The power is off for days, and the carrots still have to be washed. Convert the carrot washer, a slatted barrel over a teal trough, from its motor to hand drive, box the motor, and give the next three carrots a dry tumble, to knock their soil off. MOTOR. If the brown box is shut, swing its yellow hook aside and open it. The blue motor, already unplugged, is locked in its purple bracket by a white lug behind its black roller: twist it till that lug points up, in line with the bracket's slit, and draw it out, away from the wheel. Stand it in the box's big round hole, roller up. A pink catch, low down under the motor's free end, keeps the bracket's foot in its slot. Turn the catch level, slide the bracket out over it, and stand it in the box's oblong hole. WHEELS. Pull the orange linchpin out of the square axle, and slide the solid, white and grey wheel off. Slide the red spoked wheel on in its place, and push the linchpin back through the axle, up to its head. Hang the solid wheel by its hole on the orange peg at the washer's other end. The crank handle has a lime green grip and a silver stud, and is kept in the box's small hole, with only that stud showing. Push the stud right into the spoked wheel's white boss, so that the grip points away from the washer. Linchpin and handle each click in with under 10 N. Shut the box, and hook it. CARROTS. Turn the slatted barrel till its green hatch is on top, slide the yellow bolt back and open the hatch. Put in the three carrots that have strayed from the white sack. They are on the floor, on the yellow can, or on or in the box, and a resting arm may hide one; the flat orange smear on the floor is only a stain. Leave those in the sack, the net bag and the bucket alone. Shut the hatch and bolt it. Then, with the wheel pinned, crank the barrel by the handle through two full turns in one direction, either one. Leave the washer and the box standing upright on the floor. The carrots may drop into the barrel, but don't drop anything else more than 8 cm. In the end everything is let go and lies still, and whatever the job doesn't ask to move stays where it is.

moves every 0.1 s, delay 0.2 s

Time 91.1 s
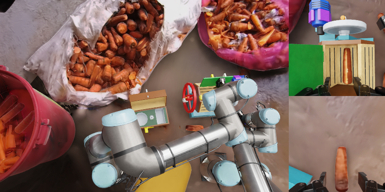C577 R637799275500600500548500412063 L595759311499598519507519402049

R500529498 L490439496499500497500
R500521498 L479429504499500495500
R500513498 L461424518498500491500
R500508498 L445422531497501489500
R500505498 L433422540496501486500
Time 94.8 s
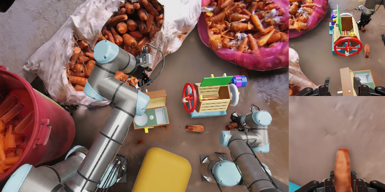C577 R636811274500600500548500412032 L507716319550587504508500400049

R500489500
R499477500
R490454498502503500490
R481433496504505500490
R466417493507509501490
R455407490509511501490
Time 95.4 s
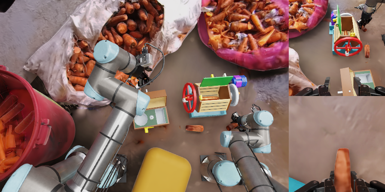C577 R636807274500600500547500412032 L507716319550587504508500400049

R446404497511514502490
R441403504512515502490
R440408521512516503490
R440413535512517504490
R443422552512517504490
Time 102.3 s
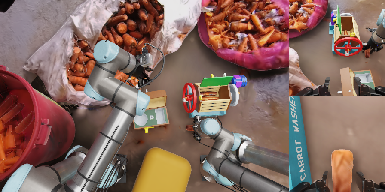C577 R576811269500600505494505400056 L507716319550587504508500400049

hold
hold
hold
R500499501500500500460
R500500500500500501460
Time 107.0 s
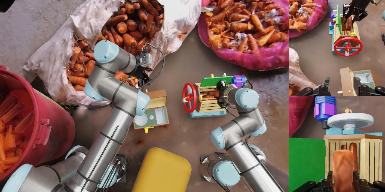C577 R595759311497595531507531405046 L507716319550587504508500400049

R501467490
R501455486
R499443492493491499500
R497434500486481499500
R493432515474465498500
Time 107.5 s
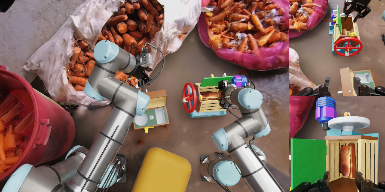C577 R595753309497595531507531405052 L507716319550587504508500400049

R491432528466453498500
R490441538460444500500
R489450544456439503500
R489469548455437509500
R489486549453437514500
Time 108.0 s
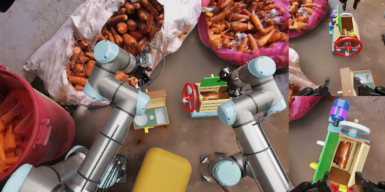C577 R593733314494600502543504410052 L507716319550587504508500400049

R489509550453439520500
R489527550452441526500
R490538546454447527500
R491543542457452528500
R493540535464462524500
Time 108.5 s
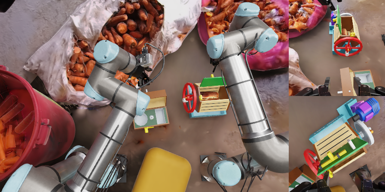C577 R589731330498584446592481467052 L507716319550587504508500400049

R494535528471469520500
R496525519480480514500
R498516512488487509500
R498509507493493505500
R499504504497496502500
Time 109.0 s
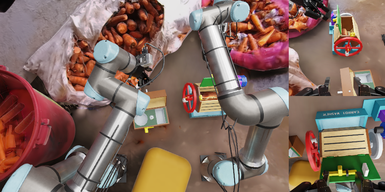C577 R588741339504564423600497503052 L507716319550587504508500400049

R499502502
hold
hold
hold
hold
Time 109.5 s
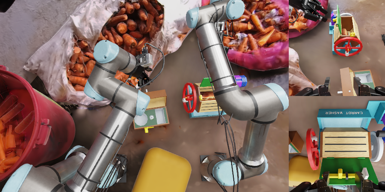C577 R587743340506561421600500507052 L507716319550587504508500400049

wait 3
R500504494500501500476
R501509487499501500476
R501514480499501500476
R501517474
R500517476499500500492
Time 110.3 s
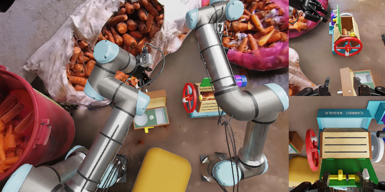C577 R587744339506561421600500507044 L507716319550587504508500400049

R500515478
R500511483
R500508487
R500505492
R500502495
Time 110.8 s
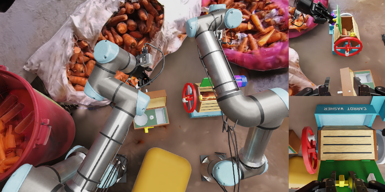C577 R588748332506560420600499507028 L507716319550587504508500400049

R500501497
hold
hold
hold
hold
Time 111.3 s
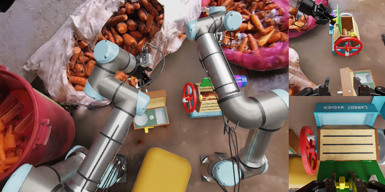C577 R588749331506560420600499507028 L507716319550587504508500400049

hold
hold
R500500500500500500472
R500500500500500500472
R500500500500500500472
hold
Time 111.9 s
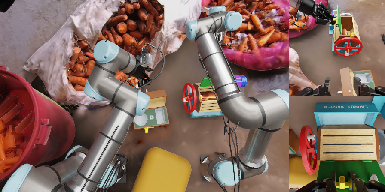C577 R588749331506560420600500507028 L507716319550587504508500400049

R500500501500500500488
R500500501500500500490
R500499499503500501490
R500498498505500501490
R500497496510500501490
R501495494515500501490
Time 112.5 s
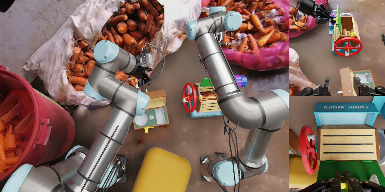C577 R588749331506560421600500507011 L507716319550587504508500400049

R501494491521500501490
R501493488526500502490
R501493486529500502490
R501494485531500502490
R502494484532500502490
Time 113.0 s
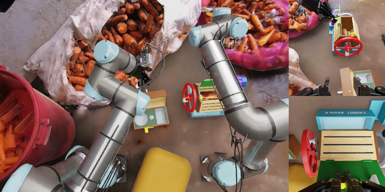C577 R588748328505573432600500507011 L507716319550587504508500400049

R502495483532500502490
R502497483532501503490
R502498483533501503490
R502499483533501503490
R502500483533500502490
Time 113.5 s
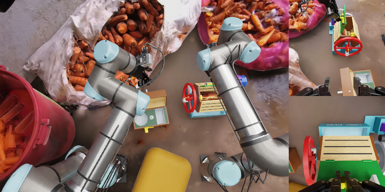C577 R588747324503591459600500507011 L507716319550587504508500400049

R502501483533500502490
R502502483533500502490
R502504484533500502490
R501505484533501503490
R501506484533501503490
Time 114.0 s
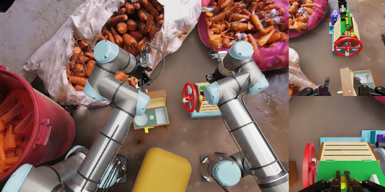C577 R588747318500600492600500507011 L507716319550587504508500400049

R501507485533501503490
R501509485533501503490
R502510486533500503490
R502511487533500503490
R501512488533500503490
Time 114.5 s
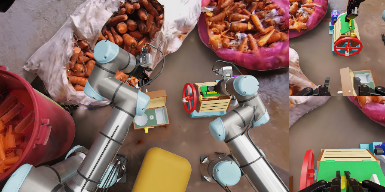C577 R589748313498596527600500507011 L507716319550587504508500400049

R501513489533500503490
R501514490533500503490
R501513491530500502490
R501512492527500502490
R501510494522501501490
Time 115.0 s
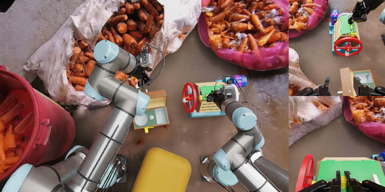C577 R589752310495582558600500508011 L507716319550587504508500400049

R501509495517501501490
R500506497512501501490
R500504498507500501490
R500503499504500500490
R500502500
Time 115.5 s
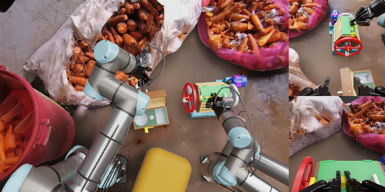C577 R589755308495567574600500507011 L507716319550587504508500400049

hold
hold
hold
hold
hold
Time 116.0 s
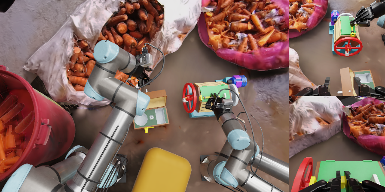C577 R589755308495565576600500507011 L507716319550587504508500400049

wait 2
R499500500
R497500499
R494500499
R491500499
R488500499
R487500499
R488500499
R489500499
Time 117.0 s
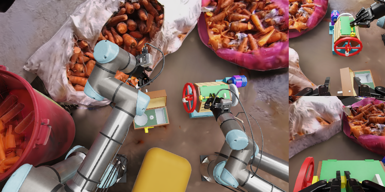C577 R587755308495565576600500507011 L507716319550587504508500400049

R492500499
R495500499
R497500499
hold
hold
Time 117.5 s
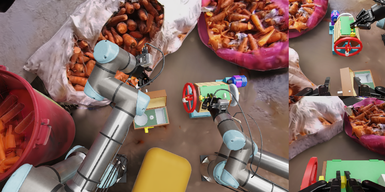C577 R585755307495565576600500507011 L507716319550587504508500400049

hold
hold
R499500500500500500530
R499500500500500500530
R499500500500500500530
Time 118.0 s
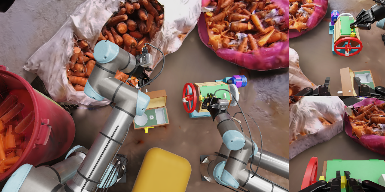C577 R585755307495565576600500507011 L507716319550587504508500400049

R499500500500500500530
R499490499500500500518
R500482498
R503464496500499500500
R505450495500498499500
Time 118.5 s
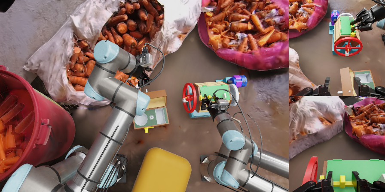C577 R584755307495565576600499507040 L507716319550587504508500400049

R522442501500490494500
R524450503501489493500
R540448509501482487500
R535459510502484489500
R546457514502479484500
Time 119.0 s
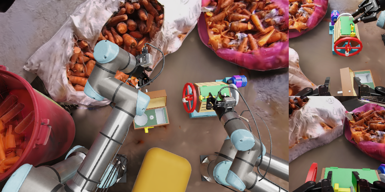C577 R588743307494566575599496512041 L507716319550587504508500400049

R539465513503482487500
R553460517504476482500
R563472521505469478500
R556480518505472480500
R568492522507465475500
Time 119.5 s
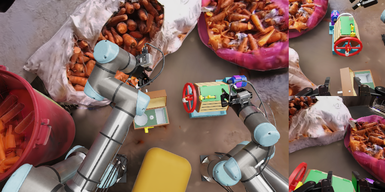C577 R601732310488566574593481532041 L507716319550587504508500400049

R571515523509462472500
R576535524510458470500
R574556523511457469500
R571570521512457470500
R568581519512458471500
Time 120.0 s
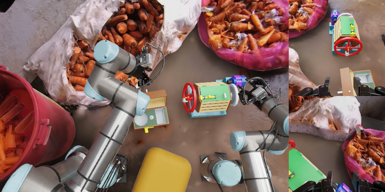C577 R619732317479567572568457560041 L507716319550587504508500400049

R564587517512459472500
R556584514511463475500
R550578512510467478500
R541564511509473482500
R533552509507478485500
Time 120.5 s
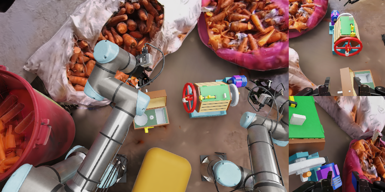C577 R639756323469567568522436574041 L507716319550587504508500400049

R523535506505485490500
R514521504503491494500
R508510503502495496500
R504504502501498498500
R502500501
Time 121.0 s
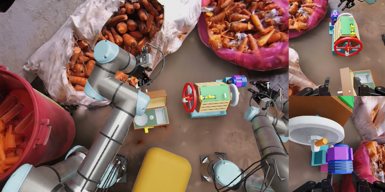C577 R648771325464567565497430571041 L507716319550587504508500400049

R502499501
R502499501
hold
hold
hold
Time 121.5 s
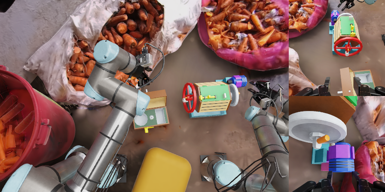C577 R649772326464567565495430571041 L507716319550587504508500400049

hold
hold
R499500500500500500540
R499500500500500500540
R499500500500500500540
R499500500500500500540
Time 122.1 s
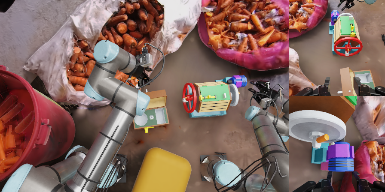C577 R649772326464567565495429571041 L507716319550587504508500400049

R495506506500500500532
R491513512500500500516
R486523521500499501507
R482530527500499501507
R483530527
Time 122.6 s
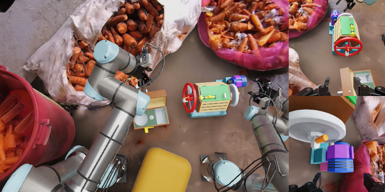C577 R648773327464567565495429571084 L507716319550587504508500400049

R485528525
R489521520
R492515516
R495510510
R497506506
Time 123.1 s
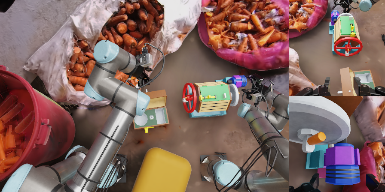C577 R643781334463567565495429571088 L507716319550587504508500400049

R499503503
R500502502
hold
hold
hold
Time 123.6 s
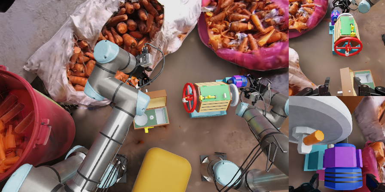C577 R642783336463567565495429571088 L507716319550587504508500400049

hold
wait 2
R500500500500500500460
R500500500500500500460
R500500500500500500460
R500499500
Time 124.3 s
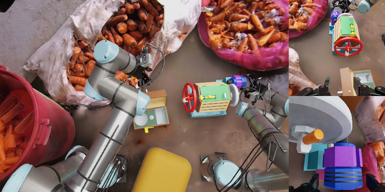C577 R642783337463567565495429571088 L507716319550587504508500400049

R500500500500500500460
R500500500500500500460
R499500499499500500460
R499500499497500499460
R499500498493500499490
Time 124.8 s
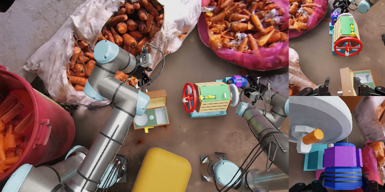C577 R642783337463567565495429571065 L507716319550587504508500400049

R499500498489500499490
R500499498485500499490
R500499497482500498490
R500499497477500498490
R500499497474500498490
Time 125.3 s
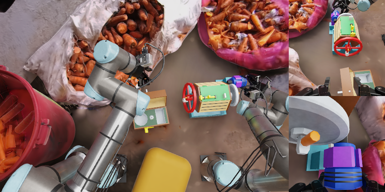C577 R642783336464572559495436576065 L507716319550587504508500400049

R500499497471500498490
R500499497469500497490
R500499497469500497490
R500499497468500497490
R500499497468499497490
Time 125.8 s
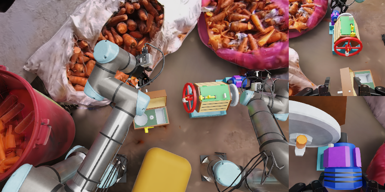C577 R642783335466587537494459591065 L507716319550587504508500400049

R500500497468500498490
R500500497468500498490
R500499498468500498490
R500499498468500498490
R500499498468500498490
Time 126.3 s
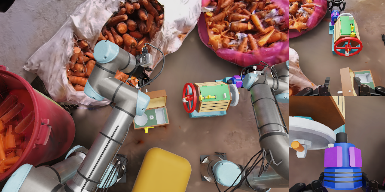C577 R642783335468595506493492599065 L507716319550587504508500400049

R500500498470500498490
R500500499472500498490
R500500499475500498490
R500500499478500498490
R500500499483500499490
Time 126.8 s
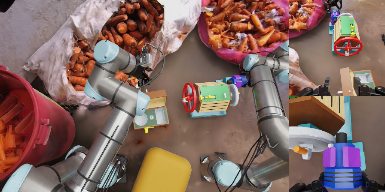C577 R642783334470592475493524597065 L507716319550587504508500400049

R500500500486500499490
R500501500491500499490
R500501501495500499490
hold
hold
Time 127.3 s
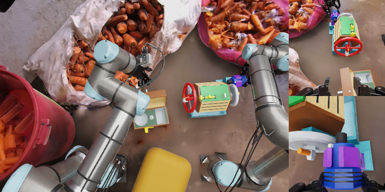C577 R643783334471587459493541591065 L507716319550587504508500400049

hold
hold
hold
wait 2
R500500500500500501523
R500501500500500501523
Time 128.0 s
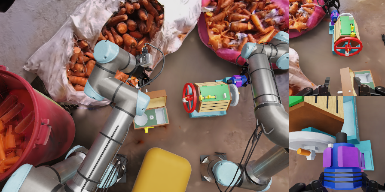C577 R643783334472586458493542591065 L507716319550587504508500400049

R500500500500500501523
R500500500500500500523
R500500499505499501518
R500500499511499501500
R500500499521499502500
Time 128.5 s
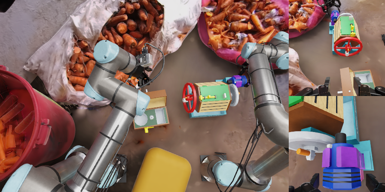C577 R642784334472586458493542591088 L507716319550587504508500400049

R500500500531500503500
R500500501538500503500
R500499502542500503500
R500498502545500503500
R499498502546500503500
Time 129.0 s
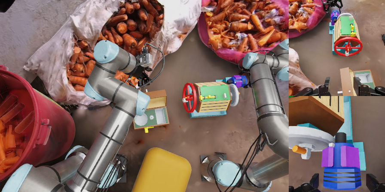C577 R642784335470593479492519598088 L507716319550587504508500400049

R499497501541500503500
R499497500535500503500
R499497499524500502500
R500498498515500501500
R500498498508500501500
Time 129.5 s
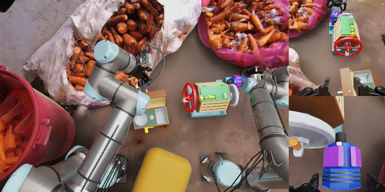C577 R642784336466591523493473596088 L507716319550587504508500400049

R500499498504500500500
hold
hold
hold
hold
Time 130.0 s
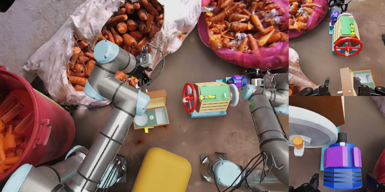C577 R642784336466589530493466594088 L507716319550587504508500400049

hold
hold
hold
R500500500500500500460
R500500500500500500460
R500500501500500500460
